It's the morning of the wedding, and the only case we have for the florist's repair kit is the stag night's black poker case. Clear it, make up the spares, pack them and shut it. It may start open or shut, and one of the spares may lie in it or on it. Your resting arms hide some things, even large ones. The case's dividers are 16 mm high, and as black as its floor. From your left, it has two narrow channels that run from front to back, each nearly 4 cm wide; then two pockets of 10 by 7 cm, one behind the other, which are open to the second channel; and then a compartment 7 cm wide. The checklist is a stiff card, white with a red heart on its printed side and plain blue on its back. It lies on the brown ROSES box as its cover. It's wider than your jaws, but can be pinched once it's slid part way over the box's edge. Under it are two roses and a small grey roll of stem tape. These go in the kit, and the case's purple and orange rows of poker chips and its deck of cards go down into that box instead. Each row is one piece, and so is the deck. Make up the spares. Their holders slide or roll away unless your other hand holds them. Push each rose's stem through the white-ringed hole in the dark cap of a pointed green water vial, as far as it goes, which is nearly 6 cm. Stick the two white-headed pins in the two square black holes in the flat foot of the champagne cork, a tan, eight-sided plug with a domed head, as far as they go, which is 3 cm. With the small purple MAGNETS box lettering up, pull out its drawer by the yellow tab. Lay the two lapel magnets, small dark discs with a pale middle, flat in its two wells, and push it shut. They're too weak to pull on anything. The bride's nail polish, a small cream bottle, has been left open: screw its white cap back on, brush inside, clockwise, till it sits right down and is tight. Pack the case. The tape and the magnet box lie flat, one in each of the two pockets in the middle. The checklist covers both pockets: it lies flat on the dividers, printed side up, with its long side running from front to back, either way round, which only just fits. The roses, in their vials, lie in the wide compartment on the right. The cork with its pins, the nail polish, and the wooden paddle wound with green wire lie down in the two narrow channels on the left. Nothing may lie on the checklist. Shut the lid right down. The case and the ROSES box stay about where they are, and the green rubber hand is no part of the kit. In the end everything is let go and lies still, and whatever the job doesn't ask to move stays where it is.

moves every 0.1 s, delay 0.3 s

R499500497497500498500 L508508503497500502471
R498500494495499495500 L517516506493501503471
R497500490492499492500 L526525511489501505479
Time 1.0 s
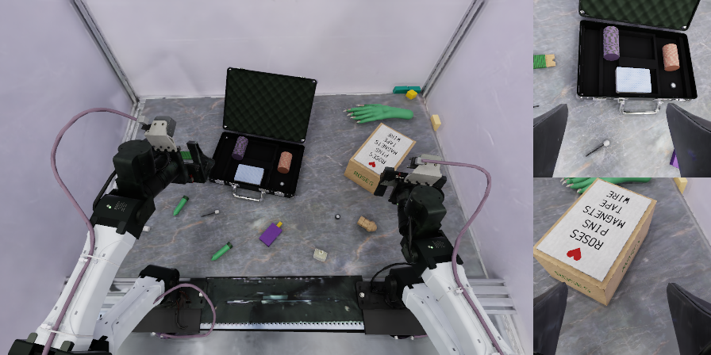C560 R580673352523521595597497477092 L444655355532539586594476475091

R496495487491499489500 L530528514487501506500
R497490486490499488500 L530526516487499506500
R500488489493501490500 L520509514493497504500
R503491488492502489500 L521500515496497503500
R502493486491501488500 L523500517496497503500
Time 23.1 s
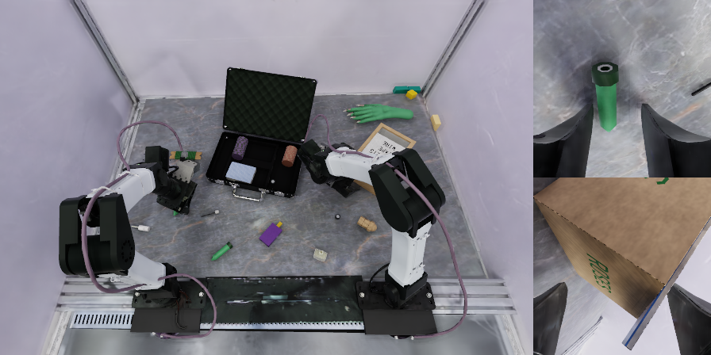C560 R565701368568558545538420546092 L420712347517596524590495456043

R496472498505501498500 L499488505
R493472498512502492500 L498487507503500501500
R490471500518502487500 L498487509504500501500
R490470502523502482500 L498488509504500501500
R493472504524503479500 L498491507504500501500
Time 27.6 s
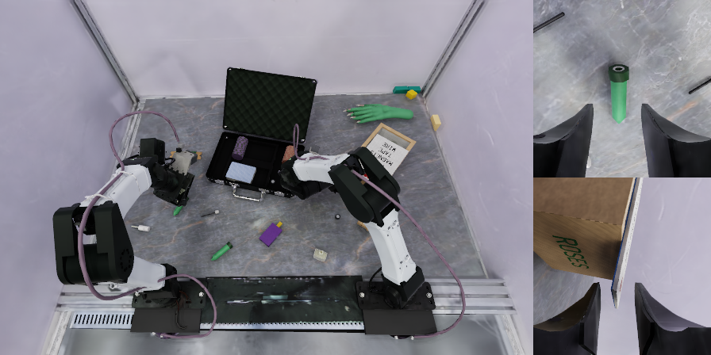C560 R560691365583519553513402514030 L419708351516594530590499456043

R503479502501498498500 L500522495497501500500
R503479501502498498500 L500520494497501500500
R504481500502498498500 L500518494497500500500
R505483499 L500517495
R505484499501499498488 L500516495497500500500
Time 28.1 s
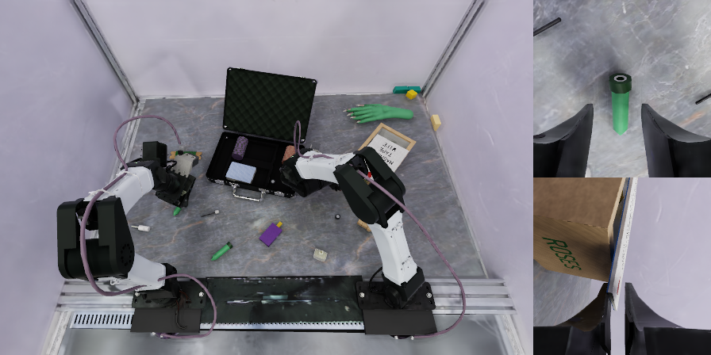C560 R560690365582519553513402515013 L419711352516594531589500455043

R505485500501499498488 L500515494496500500500
R504485500501499498494 L500513493496500500500
R504487500 L500512493496500500500
R504488500 L500512493497500500500
R504489500 L500512493496500500500
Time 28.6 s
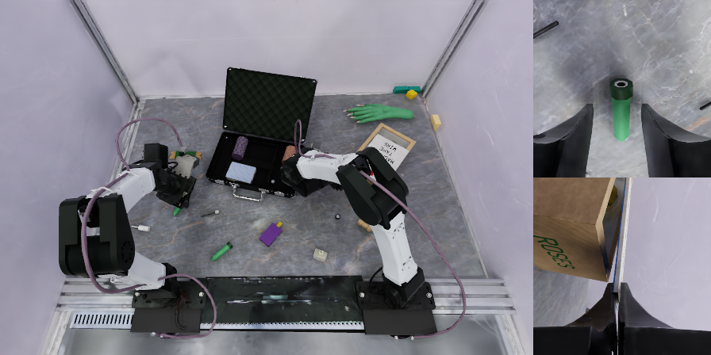C560 R560688365582518554512402515005 L419713352516594531589500455043

R503490500 L500511493497500500500
R503494499 L500506496
R502498499 L500504497
L500505497
L500505497
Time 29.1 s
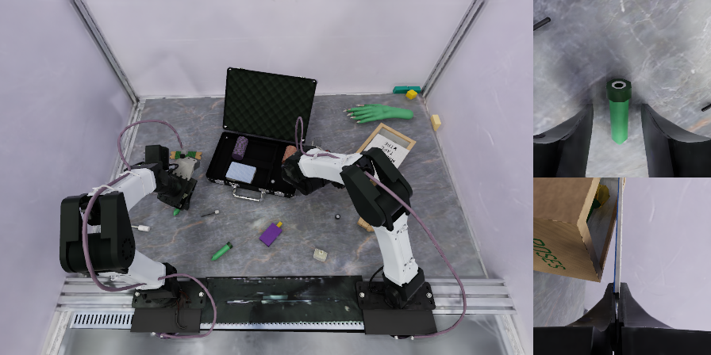C560 R561685365582518554513402513004 L419715351516594529589499455043

L500505497
L500505497
L500505497
L500505497
L500505497
R500492500 L500501497499500500460
R500484500 L500498497499500500460
R501474500502500501497 L500498497499500500471
R501465500505500503497 L500498497499500500486
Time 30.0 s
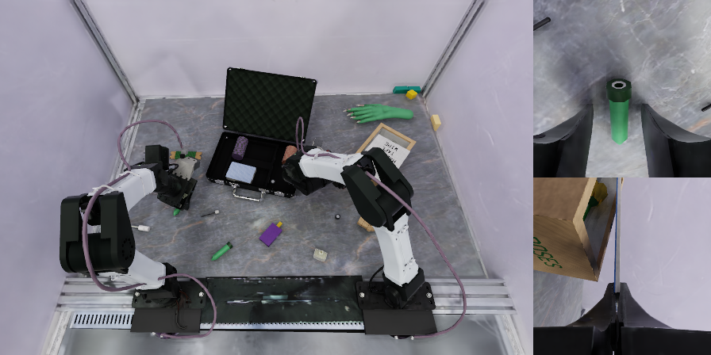C560 R561685365582518554512402514004 L420715351516594529589499455030

R504469498511501509497 L500498497499500500486
R506476496516501514497 L500498497498500500486
R509487493520502517497 L500493497
R510497491521502519497 L500489497
R509504493522503521497 L500482498
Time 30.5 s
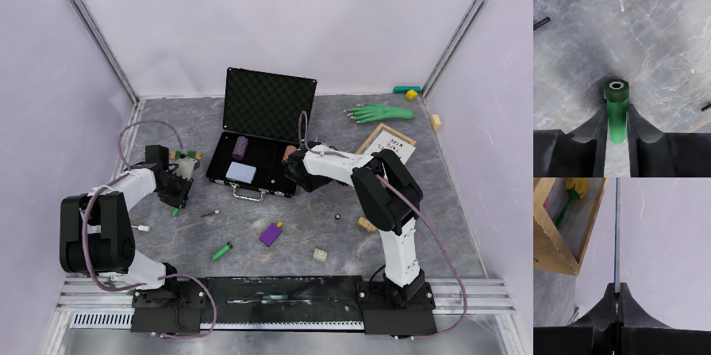C560 R563676364582518554516402509004 L419715351516594529589499455016

R507507494523503523497 L500475499
R507507495524503524497 L500476503
R506508495525503525497 L500479506503500500490
R505508495525503526497 L500485505503500500490
R504508496525503526497 L500488505
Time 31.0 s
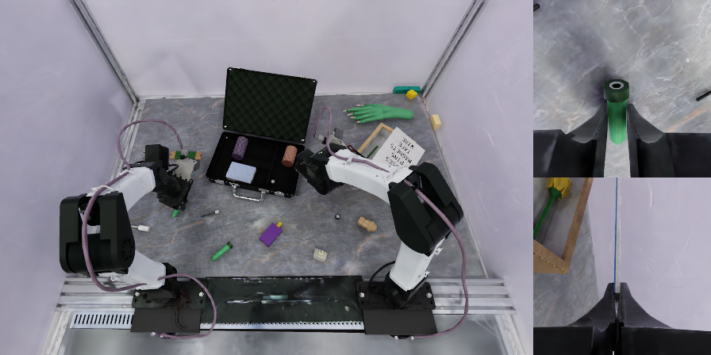C560 R570673358580521557534407487004 L419712349516595525589497455016

R504509497525503527497 L500488506503500500490
R503510498526503527497 L500488507504500500490
R502516499526503527497 L500489507504500500490
R501520501526502527497 L500491506
R500526502526502527497 L500496503
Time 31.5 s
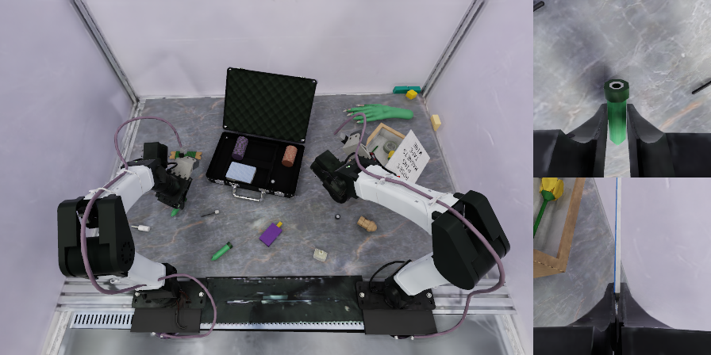C560 R576673352577525559553423463004 L419711349516595526589497455016

R499527503526502527497
R497527506527502527497
R495526507527501527497
R490528512523500523497
R485527517518500519497
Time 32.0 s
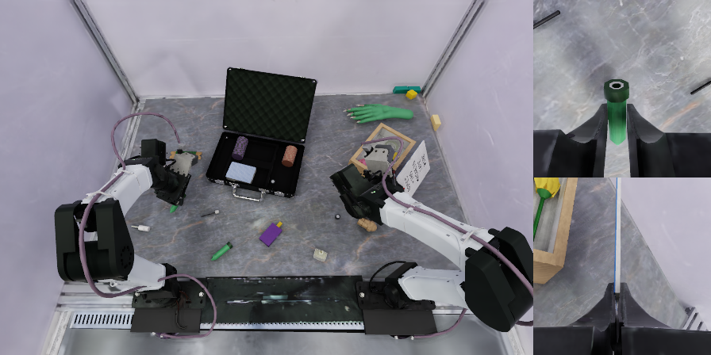C560 R582681346573527563566449445004 L419708351516595529589499455016

R482522520514499515497
R482521520510499511497
R484519517508499509497
R484517516507498508497
R486515514506498508497
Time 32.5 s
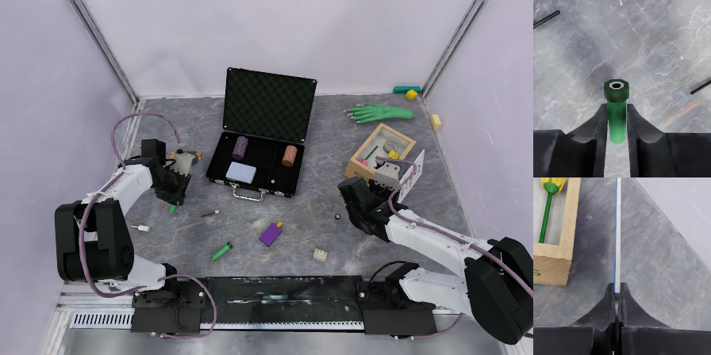C560 R581691347571527565571468437004 L419708351516595529589499455016

R487514512506499507497
R487511512505499507497
R487512511504499506497
R488511511505498506497
R487511511505498506497
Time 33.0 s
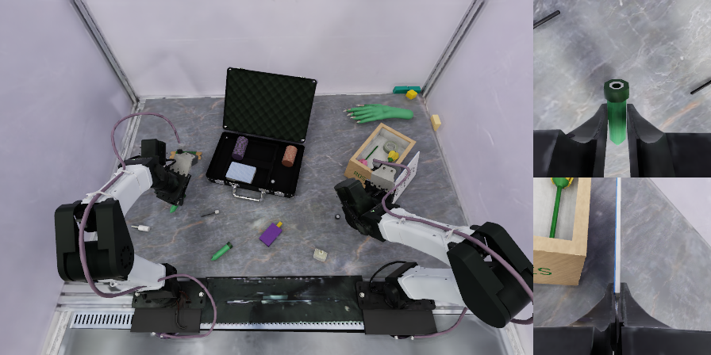C560 R580695349570527565571470436004 L419708351516595529589499455016

R488509510505498506497
R489507509504498505497
R489505509504498505497
R489505508503498505497
R490506507503498505497
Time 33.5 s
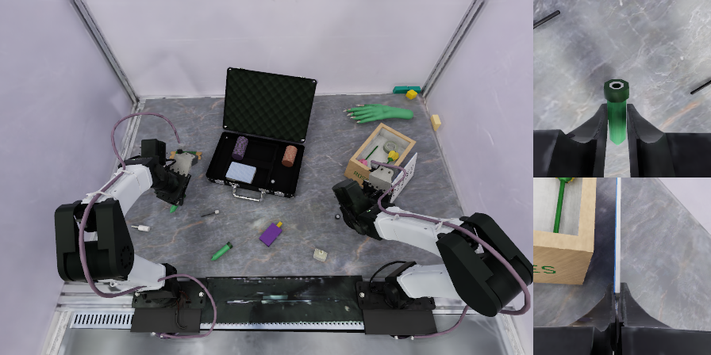C560 R580697350571527566571472435004 L419708351516595529589499455016

R490505507503498504497
R490505507502498505497
R491505507502498505497
R491505506502498506497
R491505506501497506497
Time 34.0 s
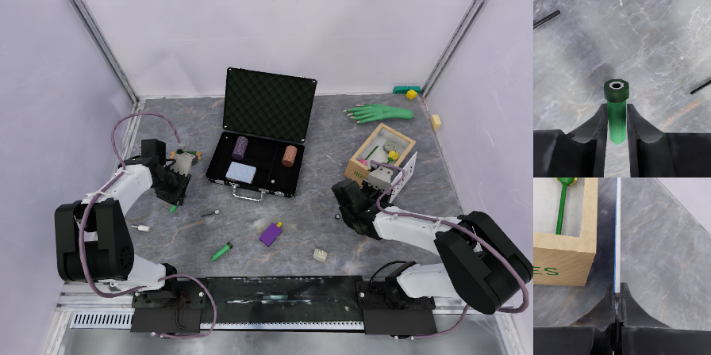C560 R579697350571525566570472435004 L419708351516595529589499455016

R491505506501497506497
R491505506501497507497
R492505505501497506497
R492505505501498506497
R493505504500498505497
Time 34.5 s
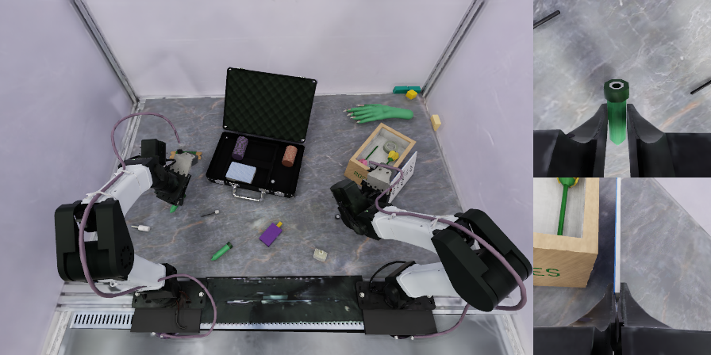C560 R579697350571525566570472434004 L419708351516595529589499455016

R494505503500498505497
R494505503500498505497
R494505503500498505527
R494505503500498505527
R495504503499498504523
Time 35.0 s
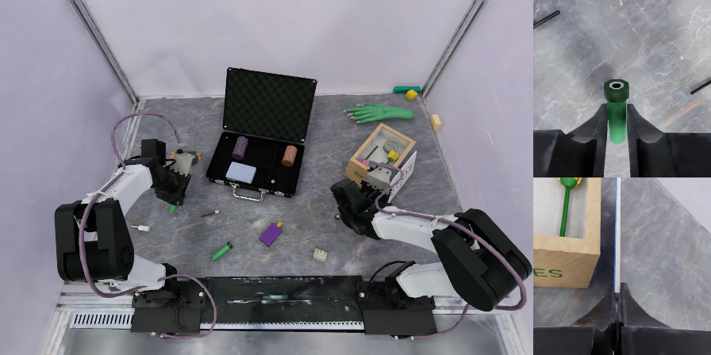C560 R579697351571525566570473434004 L419708351516595529589499455016

hold
R503495499500501497500
R504494499501502496500
R504494499501502496500
R501493496501502496500
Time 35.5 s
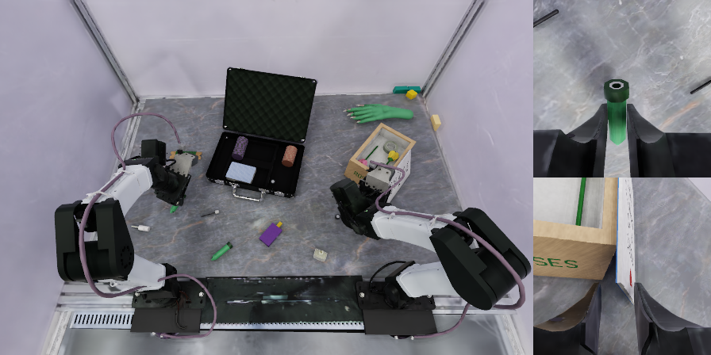C560 R576700352566531568575479437030 L419708350516595528589499455016

R498492493500502496500
R488484485500501497500
R482477478500500498500
R480471475497495498500
R485470472494492496500
R491471474491487495500
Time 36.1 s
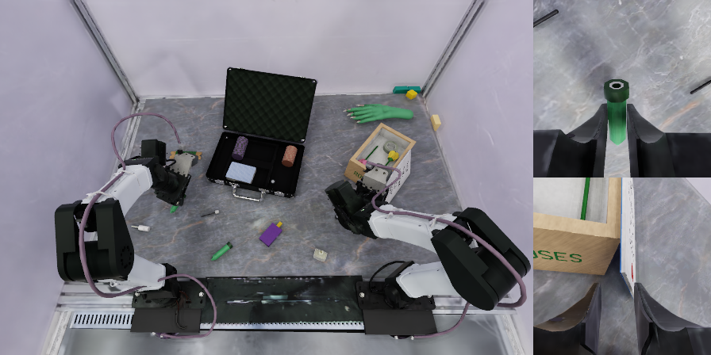C560 R571697350565530570576479439030 L419708350516595528589499455016

R490473479489483495500
R487477483486479496500
R483480485484476495500
R479482487482474494500
R477483487482473494500
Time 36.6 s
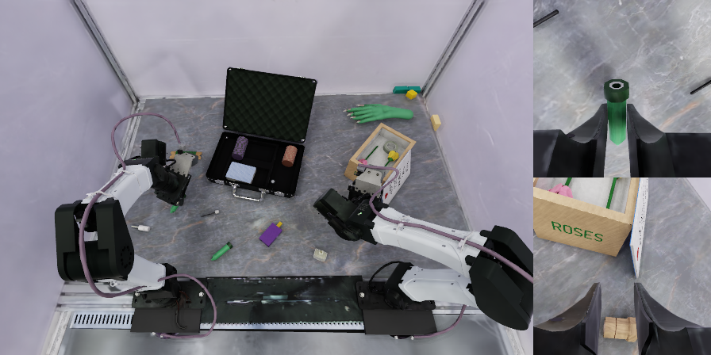C560 R563686343552534578585477453030 L419708351516595529589499455016

R474488492482472494507
R471492496482472494507
R466498502482471495506
R461500507483470496500
R457502512484470498500
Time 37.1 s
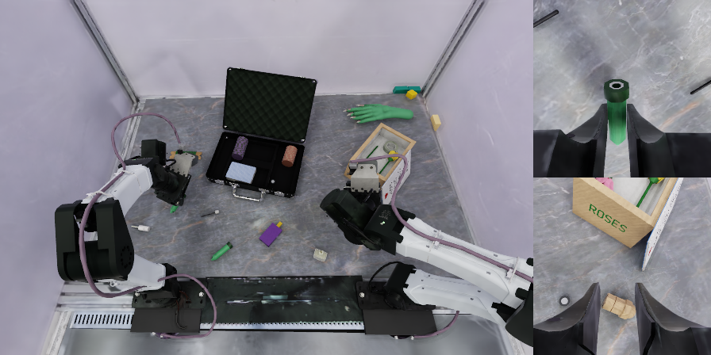C560 R554679340529546584594470484036 L419708351516595529589499455016

R454502514485470499500
R453500516486470501500
R452498515487469502500
R452497515488469503500
R451496515488469503500
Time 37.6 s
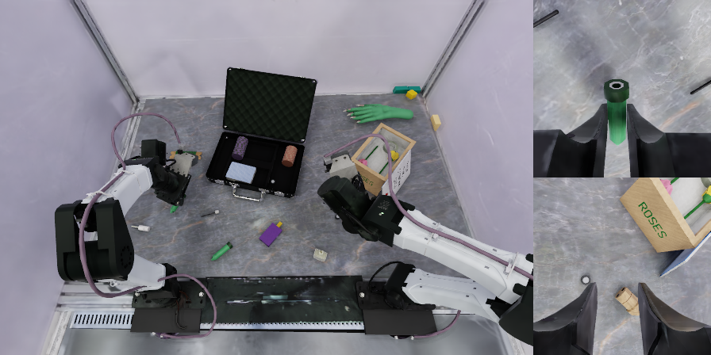C560 R541681343506562578592466520037 L419708351516595529589499455016

R450500517488469503500
R449503519488469503500
R451510521489470503500
R452514523489471504500
R459512521492476505500
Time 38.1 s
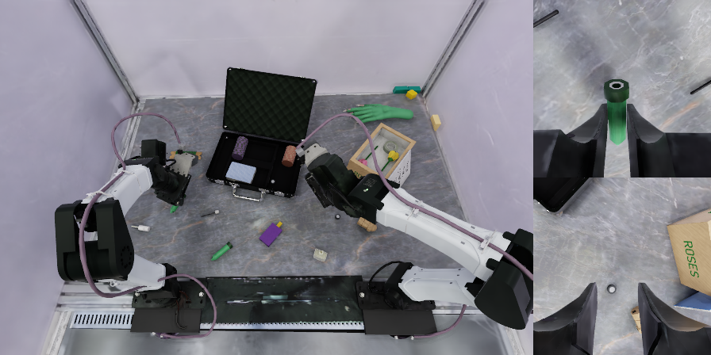C560 R527682348484575564580472553037 L419708351516595529589499455016

R459511522493477506500
R459510523494477506500
R461508523495478506500
R460511525494478506500
R461513524493477506500
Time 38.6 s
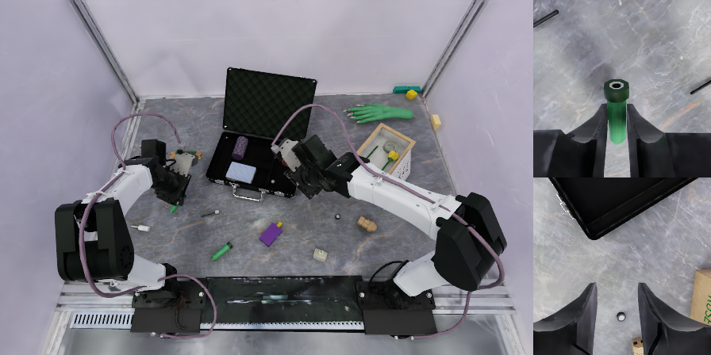C560 R514690355471584546564482574037 L419708351516595529589499455016

R464510522493479506500
R468511517493480505500
R474510511493481504500
R477508509493483503500
R480507508494485503500
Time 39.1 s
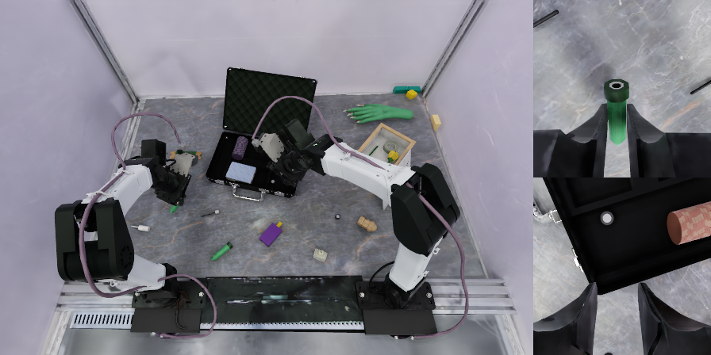C560 R501697365461586532548490587037 L419708351516595529589499455016

R485506505494487503500
R490504502495489503500
R491502501496491503500
R491501502496492503500
R490501503496492504500
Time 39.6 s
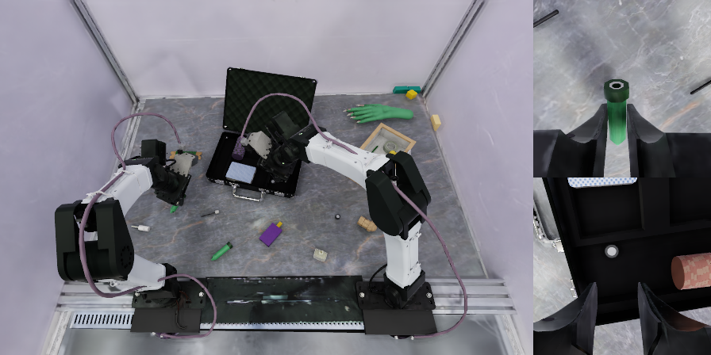C560 R495701369457588521536495593037 L419708351516595529589499455016

R490503504496492504500
R491504503496492503500
R493503502496493503500
R494500501497494503500
R496498499497495504500
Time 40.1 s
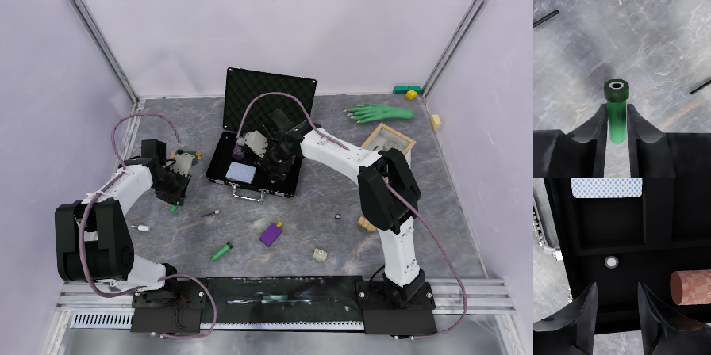C560 R492702370456588517531497595037 L419708351516595529589499455016

R497497499497496504500
R496498499498496504500
R496497500498496504500
R497498500498497503500
R497499500499498502500
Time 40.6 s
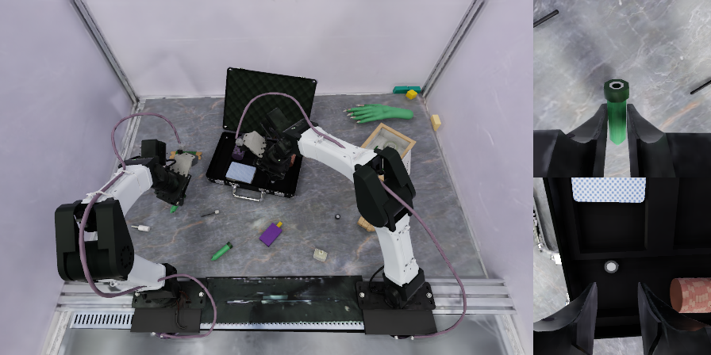C560 R492703371456589515529499596037 L419708351516595528589499455016

hold
R500501498
hold
hold
hold
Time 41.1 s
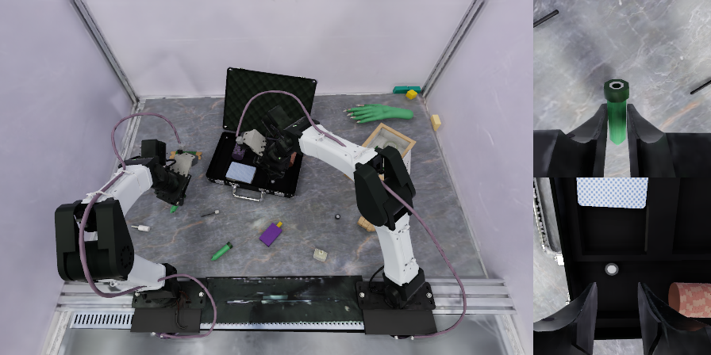C560 R491702371453587512526501596037 L419708351516595528589499455016

hold
hold
hold
hold
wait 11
R499501497
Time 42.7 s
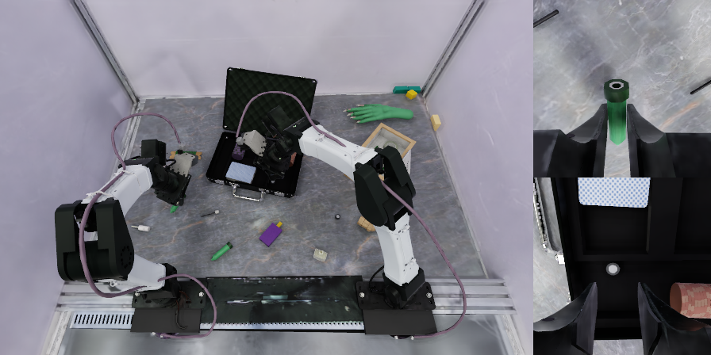C560 R491703371454588512526501596037 L419708351516595528589499455016

R498503493
R498509494
R497510499
R493508502503500503500
R491507504503500504500
R491506504503500504500
R492506504502500503500
R492507503502500503500
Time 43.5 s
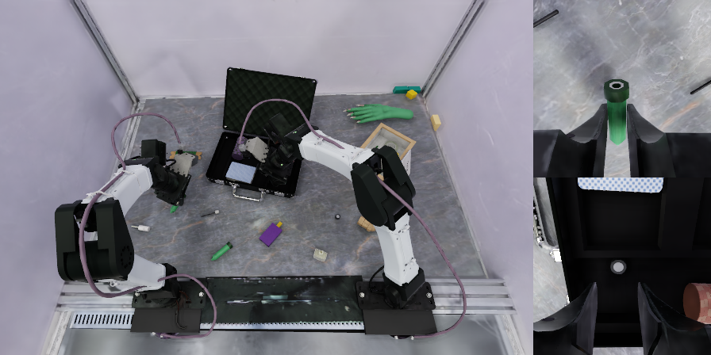C560 R493709368455589510527502596037 L419708351516595528589499455016

R493506502
R494509501
R494509501
R493508502
R494507501
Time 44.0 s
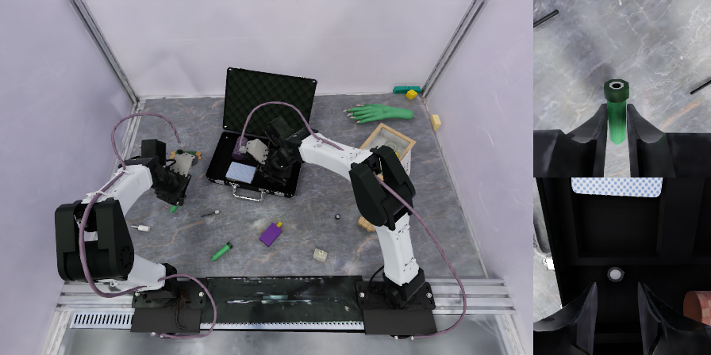C560 R493711369454588512527501596037 L419708351516595528589499455016

R494506501
R494505500
R494504500
R494503500
R495503500
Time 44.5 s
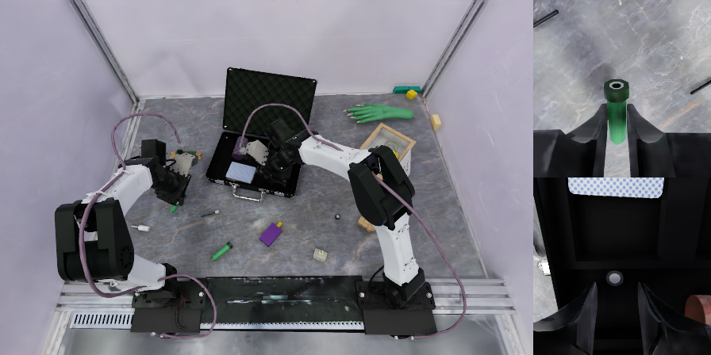C560 R493712369454588513527500596037 L419708351516595528589499455016

R496501499
R496500499
R497499499
R498499499
hold
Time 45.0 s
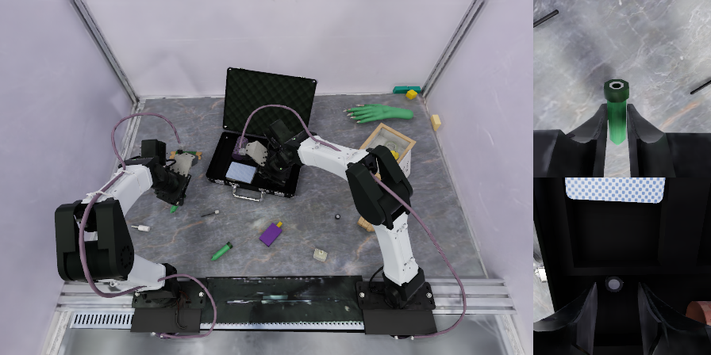C560 R492713370453588513527500596037 L419708351516595528589499455016

hold
hold
R500499500499500500463
R500499500499500500463
R500499500500500500476
R500499500500500500486
